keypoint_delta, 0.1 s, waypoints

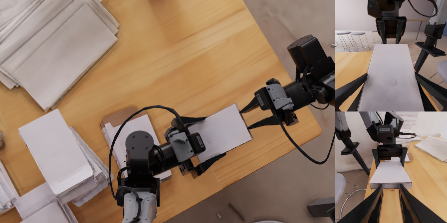R 176 1148 223, -84 41 -37, -39 2 92, 35. L 96 1183 186, 90 17 40, 41 -2 -91, 86. Camera 1264, 0 98 20, 100 0 0

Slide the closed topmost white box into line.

R498499499500498503502498494 L500500500499501506501500497
